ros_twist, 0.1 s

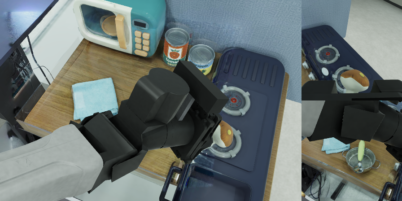R 259 -179 119, 60 -60 -52, -62 -77 16, 17. Camera 23 -163 603, 49 20 -85, 37 -93 0

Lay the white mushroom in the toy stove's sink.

twist: {linear: {x: -0.094, y: -0.056, z: 0.005}, angular: {x: 0.29, y: -0.19, z: -0.65}}
gripper: {position: 0.015}
